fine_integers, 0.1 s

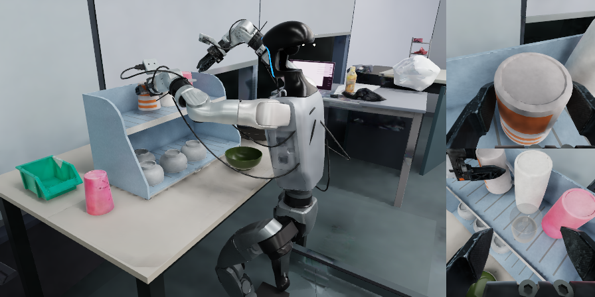R 401 -94 344, 59 49 -65, 64 -77 0, 76. L 505 82 282, 87 -39 -31, -40 -91 4, 68. Camera -343 922 528, 49 -78 -37, -85 -53 0
40072,-9387,34367,-24612,-8887,-11428,7598,50516,8170,28225,22997,-4531,16571,6781

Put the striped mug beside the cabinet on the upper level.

40076,-9394,34364,-24618,-8892,-11416,7596,51433,7837,28483,23103,-4887,16854,5006
